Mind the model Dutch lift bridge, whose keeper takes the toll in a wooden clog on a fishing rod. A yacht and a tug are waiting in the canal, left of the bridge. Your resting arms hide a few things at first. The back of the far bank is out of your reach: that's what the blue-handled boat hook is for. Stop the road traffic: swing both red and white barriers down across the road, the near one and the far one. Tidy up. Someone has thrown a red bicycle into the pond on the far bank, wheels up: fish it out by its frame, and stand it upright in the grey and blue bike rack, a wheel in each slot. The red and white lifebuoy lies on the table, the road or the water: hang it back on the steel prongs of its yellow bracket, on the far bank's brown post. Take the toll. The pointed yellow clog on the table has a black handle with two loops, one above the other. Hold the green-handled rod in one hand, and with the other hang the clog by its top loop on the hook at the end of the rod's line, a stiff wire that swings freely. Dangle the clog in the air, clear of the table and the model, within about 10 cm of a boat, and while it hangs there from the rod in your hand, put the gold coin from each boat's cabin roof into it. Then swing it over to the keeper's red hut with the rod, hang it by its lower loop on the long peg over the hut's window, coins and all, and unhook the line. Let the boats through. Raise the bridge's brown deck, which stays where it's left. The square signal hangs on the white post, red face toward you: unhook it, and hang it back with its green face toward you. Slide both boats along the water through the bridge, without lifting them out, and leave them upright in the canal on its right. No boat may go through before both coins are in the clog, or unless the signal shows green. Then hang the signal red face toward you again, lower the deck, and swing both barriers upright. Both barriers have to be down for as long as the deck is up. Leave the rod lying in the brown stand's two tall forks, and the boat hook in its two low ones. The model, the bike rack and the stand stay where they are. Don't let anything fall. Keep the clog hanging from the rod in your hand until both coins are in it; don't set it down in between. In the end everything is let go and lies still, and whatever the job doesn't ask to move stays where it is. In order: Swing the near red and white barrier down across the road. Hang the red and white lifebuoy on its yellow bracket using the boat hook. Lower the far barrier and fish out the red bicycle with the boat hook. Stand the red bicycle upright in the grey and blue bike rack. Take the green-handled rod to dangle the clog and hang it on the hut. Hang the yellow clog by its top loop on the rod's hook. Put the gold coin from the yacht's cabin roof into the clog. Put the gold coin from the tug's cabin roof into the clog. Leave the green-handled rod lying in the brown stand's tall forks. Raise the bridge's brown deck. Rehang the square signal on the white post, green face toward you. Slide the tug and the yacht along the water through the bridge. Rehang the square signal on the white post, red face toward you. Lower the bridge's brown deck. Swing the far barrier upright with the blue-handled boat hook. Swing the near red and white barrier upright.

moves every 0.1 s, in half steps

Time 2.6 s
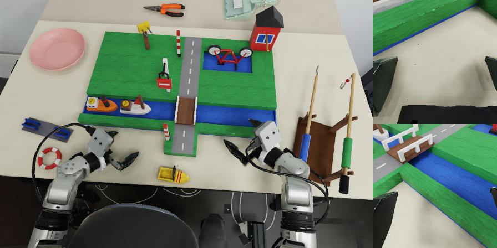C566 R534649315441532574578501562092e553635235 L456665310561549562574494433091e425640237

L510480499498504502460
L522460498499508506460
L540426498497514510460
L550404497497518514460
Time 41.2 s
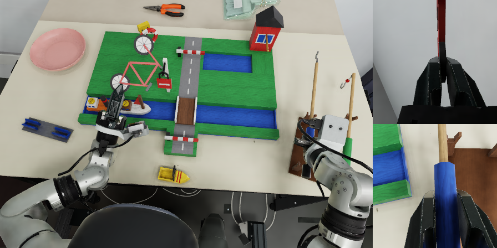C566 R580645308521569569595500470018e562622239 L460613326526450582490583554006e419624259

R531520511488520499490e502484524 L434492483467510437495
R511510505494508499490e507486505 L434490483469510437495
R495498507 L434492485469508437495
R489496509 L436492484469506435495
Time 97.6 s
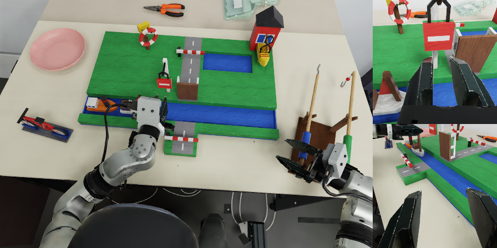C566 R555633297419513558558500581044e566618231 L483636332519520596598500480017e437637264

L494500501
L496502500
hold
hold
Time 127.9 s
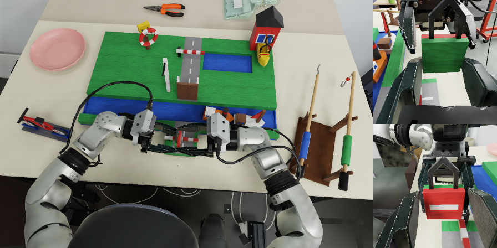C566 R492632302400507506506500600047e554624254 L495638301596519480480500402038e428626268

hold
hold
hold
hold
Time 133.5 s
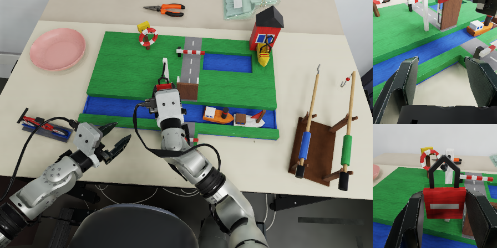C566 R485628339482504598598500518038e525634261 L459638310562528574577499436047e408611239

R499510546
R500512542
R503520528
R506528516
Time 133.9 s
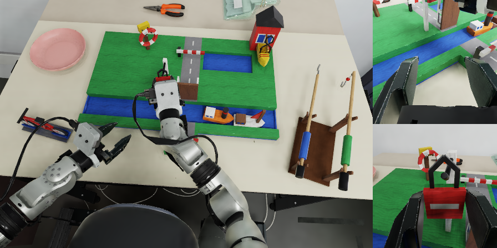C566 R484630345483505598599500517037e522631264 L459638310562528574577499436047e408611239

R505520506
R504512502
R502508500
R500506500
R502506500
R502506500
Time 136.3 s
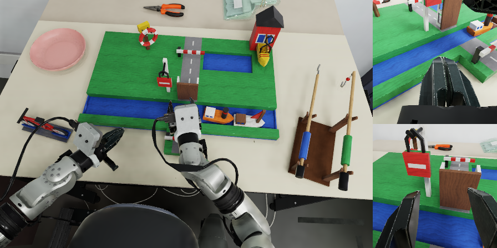C566 R498634328484514598599499516047e536638252 L459638310562528574577499436000e408611240

R613498424474496497500 L523492510494496499500
R615502424472496497500 L548486521487492495500
R619504429472500499500 L584482532473486489500
R622504435474506499500 L602490534460480486500
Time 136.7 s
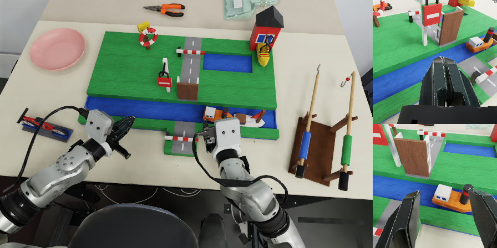C566 R518636317486529595599497516047e550635242 L466632315559526576580496440000e409614246

R627504447476514502500e553470430 L613502541453476495500
R634506456478522504500e539470434 L611514545450472503500
R644508469480534504500 L594532557454462519500
R650512476482540504500 L579540566459454528500
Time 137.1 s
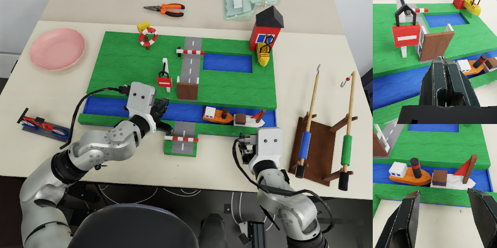C566 R543638308499544590600499501047e559629230 L489628326544543579590482460000e430621272

R653514480482544504500 L560542570466452538500
R657516478482546504500 L545540570472454539500e644468552
R645516479482542504500 L526532558479462534500e617468528
R634516478484540504500 L515520549487470528500
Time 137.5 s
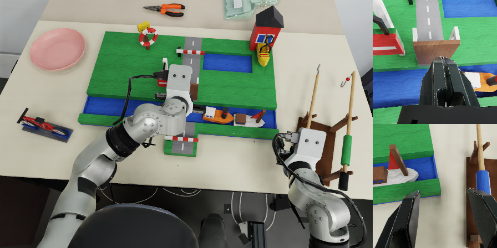C566 R567642305520553583597499477047e562625226 L499633337515561577599495484000e453617282

R605512483488532503500 L501504530496482517500
R583510485490524503500 L501498514499492510500
R549502491496514500500 L504494502
R531496493498508498500 L510490499504502504500
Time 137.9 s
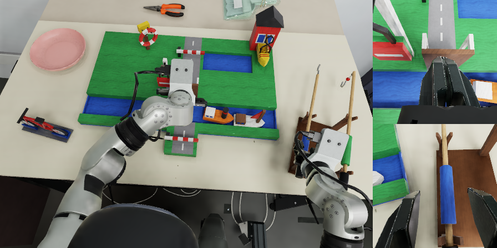C566 R578644303528558577594500466047e563623226 L498635340506564576600499492000e458614282

R516494496 L514488499504504504500
R514494497 L514486499504504502500
R512492497 L510490499
R512492497 L504494500
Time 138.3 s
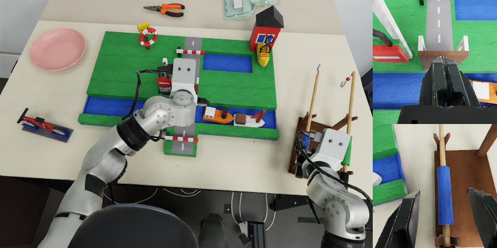C566 R579644303528558577594499466047e563623226 L499634340507563577600500491000e458613282

R508494497 L504496500
R506498497 L504496500
L502498498
hold
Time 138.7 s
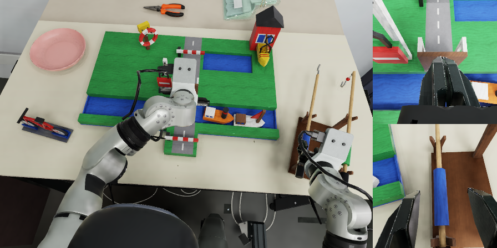C566 R580643302530557576594499465047e563623226 L499633340507563577600500490000e459613283

hold
hold
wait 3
R501518512494500503500 L502508524
R504534522486500505500 L505514548
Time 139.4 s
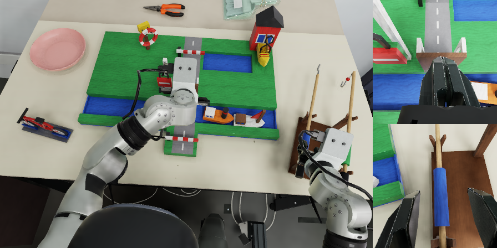C566 R580644303528559576594500465047e564623228 L500634341507563577600500490000e459613283

R507548529483500506500 L503526548
R511556525478502504500 L498536534
R508552519484500502500 L494530499
R507544513490500501500 L493526467498500502500
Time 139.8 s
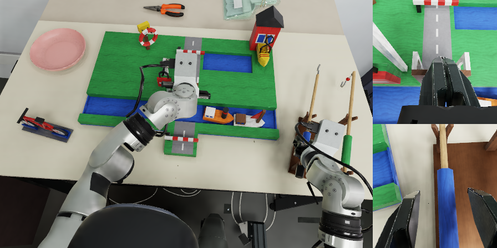C566 R581651308526566570594500465047e564622234 L500636347508562578600498492000e463610283

R505536510 L494534442492502505500
R503528514 L493542434484502504500
R501516512 L494556438482502504500
R501506508 L496566440480504504500
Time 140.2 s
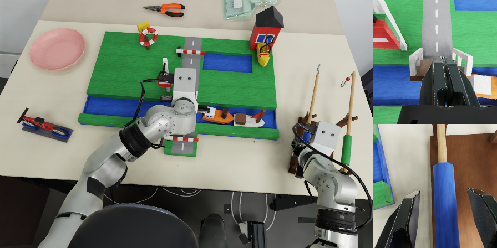C566 R582656309526568569593500464047e563623236 L499642336507566575600499491000e458618281

R497500506 L493570452482502504500
R497498506 L500552464490502501500
R497500506 L502548476492500501500e502532484
R497498506 L502546482492500501500
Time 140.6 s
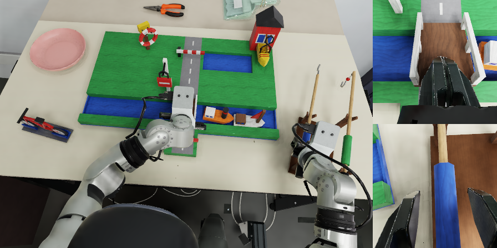C566 R582657309526568569593500464047e563623236 L498652330507572569600500491000e456624278

R498498504 L499538492494500503500
L501536494494502501500
L500526498
L500516498
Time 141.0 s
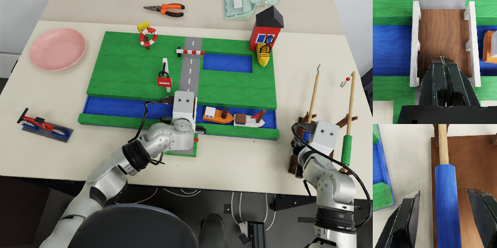C566 R582656309526567569594499465047e563623236 L498657329506574567600500491000e457627277

L500510498
L500510498
L500510498
L500510496
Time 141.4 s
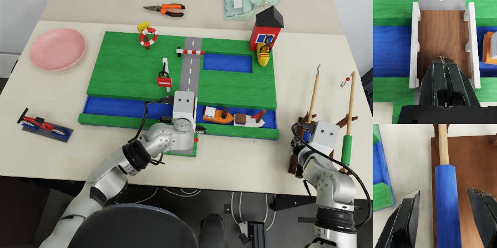C566 R582656309526567569594500465047e563623236 L498657329506573568600500491000e457627277

L500508496
L500508496
L500508496
L500508496
L500508496
L500508496
L500508496
R498500500500500500460 L500508496
R498500500500500500460 L500508496
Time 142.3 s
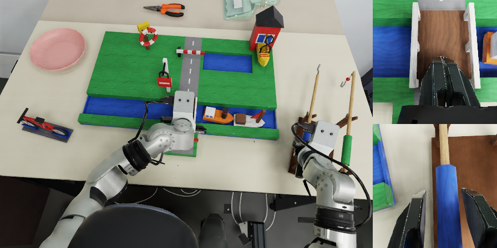C566 R582656309527567569593499465026e563623236 L498657329506573568600500491000e457627277

R500500500500500500466 L500508496
R498500500500500500483 L500508496
R498500500500500500483 L500508496
R498500500500500500483 L500508496
R498478500 L498480480504506502500
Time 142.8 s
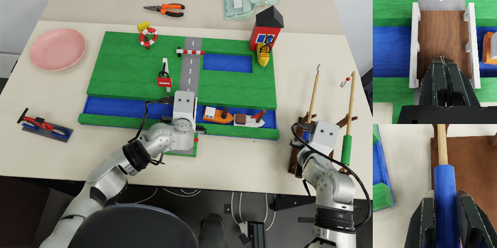C566 R582656309527567569593499464018e563623236 L498657329506573568600500491000e456627276

R500454500 L499452466510512501500
R492432499502496502490 L499442450516520498500
R486420497504492500490 L507442447521522492500
R442422486510472497490 L504450443521522492500
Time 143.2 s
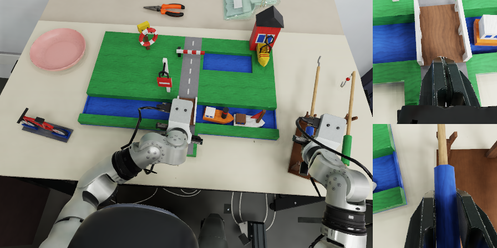C566 R580646309524567571595499469018e564620236 L497651321513568572598501480000e450630274

R401422480516454496490 L506450441523524492500
R374434487512438497490 L502458417531532489500
R367444500504432498490 L499468392539542486500
R377474513488434497490 L502488417541536484500
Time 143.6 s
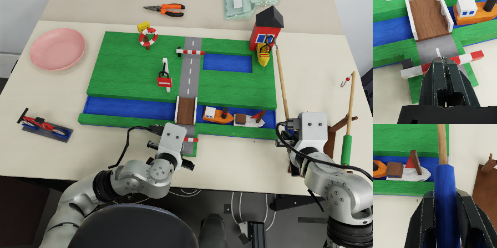C566 R559635309498562579600498504018e566616236 L495648306530556577593502463000e440635266

R383500518476434496490 L511502455534528482500e451530437
R404534526467448495490 L510518483529518485500e466522445
R429560529465464492490e482470576 L507526489527516487500
R453572531467480491490e475484567 L511524507523512490500
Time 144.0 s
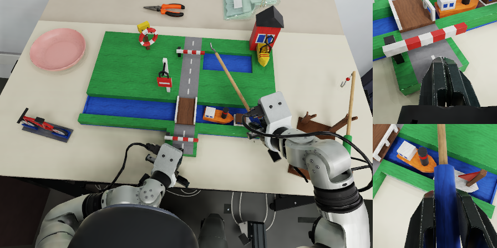C566 R540636315475572565593499537018e564610248 L496654301543542580588501452000e433639257

R465572530471488491490 L518526522517508492500
R486550520483498494490 L514512523512504495500
R503526508491502495490 L509502511506502495500
R512508503 L504492504504500496500
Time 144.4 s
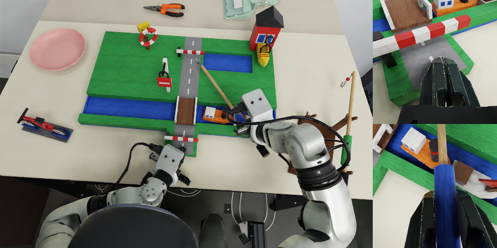C566 R536644317474579556591500542018e561610255 L498658304546538580586502450000e433640256

R508502503 L502490502
R507498505 L502490502
R505496506 L502490500
R505496506 L502490500
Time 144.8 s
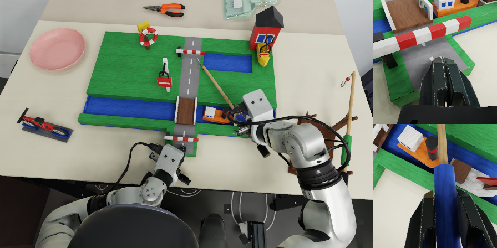C566 R536644317475579556591500541018e561610255 L498658304546537581587502450000e433640256

R502496504 L502492500
L502496500
hold
hold
R492502517 L510504515
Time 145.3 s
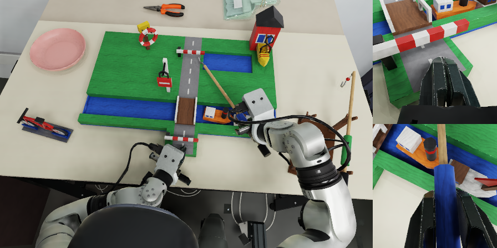C566 R537644318476579556592500540018e561609255 L498657304546537581586501450000e433640256

R485504532 L519508530
R482502538 L522500534498500498500
R490498535 L517490528
R498482524504502500490 L514472515
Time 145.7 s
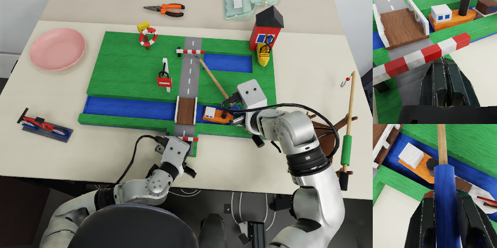C566 R534643323475579556591500540018e557609260 L502656309547535581586501449000e437640259

R499474508506500501490 L511460507
R494472499508500503490 L500448504
R486468497511500505490 L494444503
R476472498511498507490e509492491 L484446502
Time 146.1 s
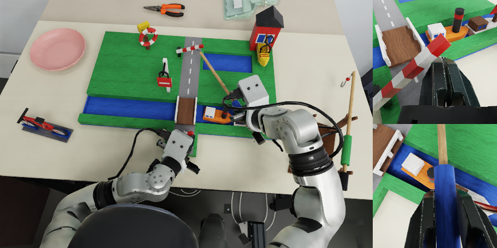C566 R533639325475576559592499540018e557608261 L504648309548536580586500448000e438638263

R468474499513498507490e507494493 L474450503
R458482500511498507490 L466456503
R448484501513496509490 L466462503
R450492501509496509490 L466470505
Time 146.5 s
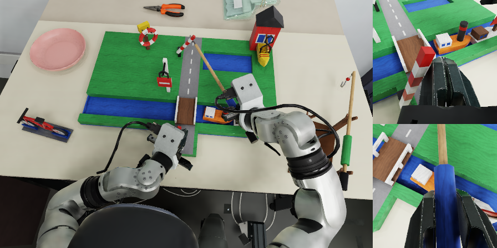C566 R528636325474571565592497539018e557608260 L498639310548536580586500448000e435635265

R454496501509496507490 L466476505
R456500501507498507490 L464480506e477492492
R458504498507498505490 L464482506e477492490
R468502497505498506490 L476488504
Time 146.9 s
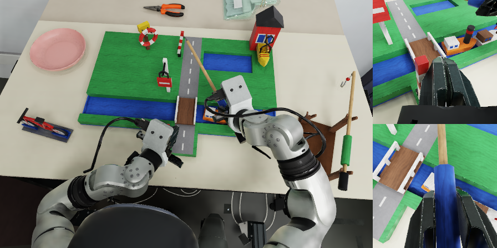C566 R523636326473568568592497539018e555611261 L494636310548536580586499449000e431633264

R479500496 L486494503
R490498497 L494500503
R489500495 L496502502
R491502495 L496504502
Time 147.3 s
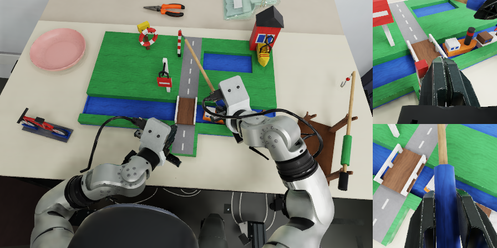C566 R521636326473567569592497539018e555612261 L493635310548535580586499449000e430633264

R491502495 L496504502
R492502497 L496504502
R494502497 L496504502
R496502498
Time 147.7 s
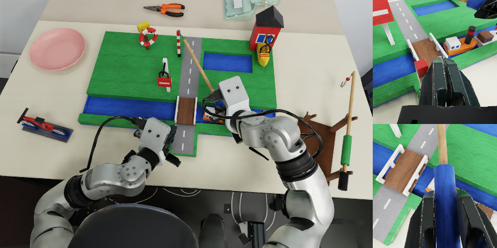C566 R521636326472567569592498539018e555612261 L492635310548536580586499449000e430632264

R496502498
R496500498
R496500498
hold
hold
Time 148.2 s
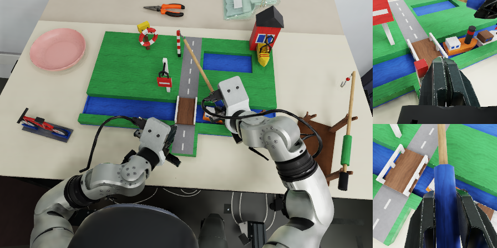C566 R521636326472567569592498539018e556612260 L492635310548536580586499449000e430633263

R520498478 L505500473
R540496458 L511500447
R570490440500504500490 L481496432
R588482441504514498490 L448494429
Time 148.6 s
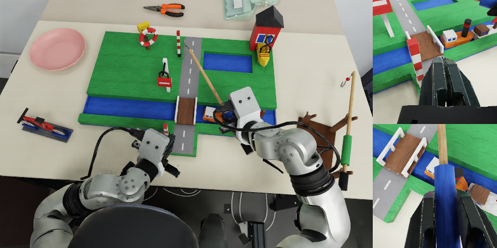C566 R528637317471568567592501539018e561611253 L489636303545538581587500451000e427633259

R619478446506534497490 L409498455
R632474452506550499490 L403496478504506496500
R645472461508560499490 L410506503506510495500
R647470465510562497490 L427506516509512493500
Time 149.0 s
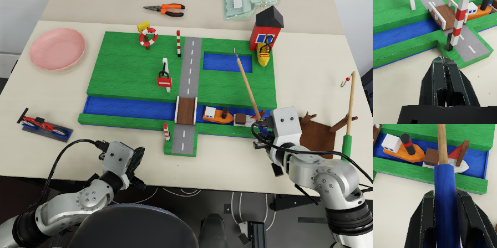C566 R547637307486570570598502518018e568608238 L472641298545543578587499450000e412623242

R643486483510560497490e505510449 L438512524512510495500
R635500498512556495490e498526476 L442516526510508499500
R624526513507552493490 L468506517508506501500
R620550514499548488490 L485498510506504501500
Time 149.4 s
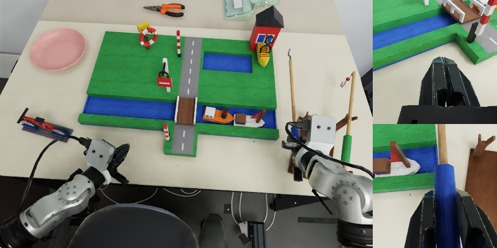C566 R568640306509567574599504484018e568612231 L462645301549540577585499447000e409618233

R600552518499542490490 L500494502
R588554513497536490490
R563534506497524490490
R542516500497514490490
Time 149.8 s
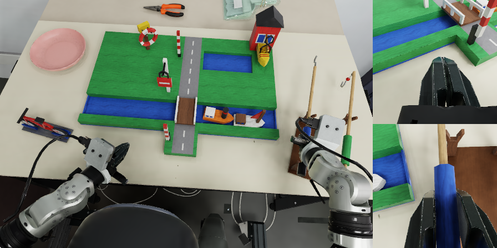C566 R578647309521567571595503468018e566616234 L462645302549539577584500446000e409618233

R527502493497508492490
R521498494497506492490
R520496496499506492490
R519496494499504492490
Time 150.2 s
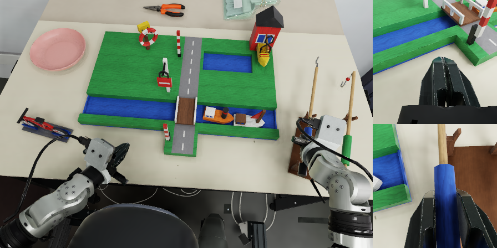C566 R579648309522567571595503468018e566616234 L462645302550539577584500446000e409618233

R518496496499504494490
R512498497
R508500497
hold
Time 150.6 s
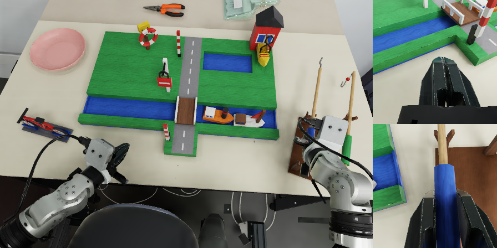C566 R581648308524567570594501466018e566616234 L462645302550539577584500446000e409618233

hold
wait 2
R502516502 L500500500500500500540
R502532502500502500490 L500500500500500500540
R502544502498504500490 L500500500500500500540
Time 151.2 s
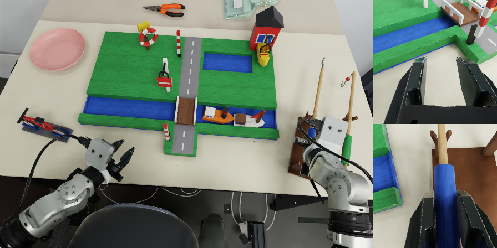C566 R582650309526566570594500465018e566617234 L462644302550539577584500446037e409618233

R500548500 L500500500500500500530
R500540500 L500500500500500500516
R500534500 L500500500500500500506
R498524500
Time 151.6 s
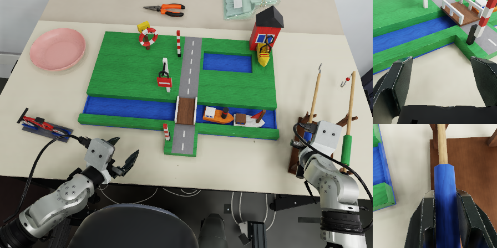C566 R582655309527567569593500464018e565619234 L462644302550539577584500446059e409618233

R498516500
R496510498
R496508498
R494506499
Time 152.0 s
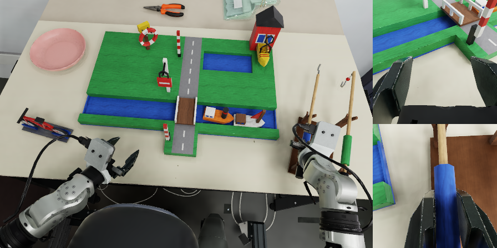C566 R582656309527567570593500464018e565619234 L462644302550539577584500446059e409618233

R494506499
R496506498
R496504500
R496504500
R496504500
R498502498
R498502500
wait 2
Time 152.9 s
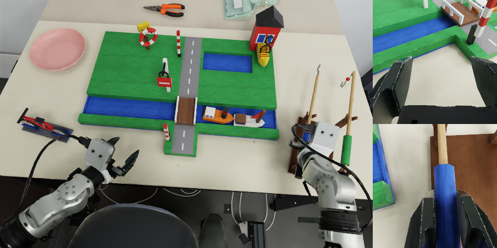C566 R582656309527567569593500464018e565620235 L462644302550539577584500446059e409618233

R500502498500502500528
R500502498500502500528
R500500500500500500523
R502496502502500498505
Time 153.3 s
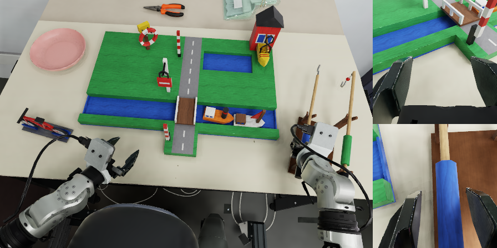C566 R582657308527568569593500464043e564620234 L462644302550539577584500446059e409618233

R502496502
R502496502
R502496500
R497474486
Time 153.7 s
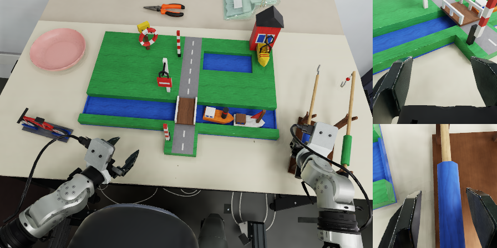C566 R582657308527567569593499464044e565620234 L462644302550539577584500446059e409618233

R493450475
R471428471504488502500
R453422477510476501500
R434428485516458500500
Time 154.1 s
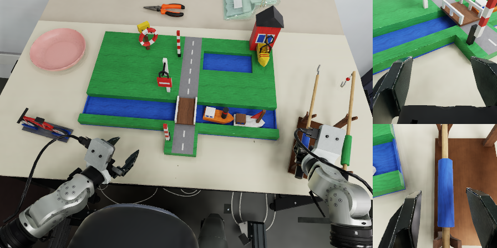C566 R578647303522566572596499471044e567616228 L462644302550539577584500446059e409618233

R421432492520446500500
R429444497520450498500
R448454499518462496500
R474470503512480497500
